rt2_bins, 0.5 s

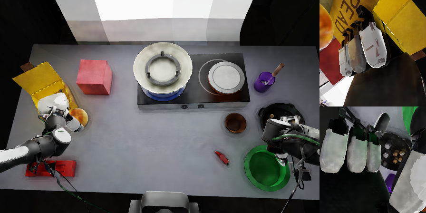R 278 -394 74, -8 18 -98, -39 90 20, 37, tips 44 103 67, 46 40 74, 26 75 5, 39 74 -10, 51 73 -28. L 433 354 32, 20 -27 -94, 85 52 2, 90, tips 12 -131 78, 14 -14 82, 18 -73 13, 35 -73 3, 51 -72 -7. Camera 150 -8 870, 36 4 -93, 2 -100 -4

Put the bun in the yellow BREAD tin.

0 128 128 128 128 128 128 143 128 128 128 128 128 128 128 128 128 128 128 128 128 128 128 129 129 127 127 126 129 178 130 135 129 130 121 128 128 128 128 128 128 128 128 128 128
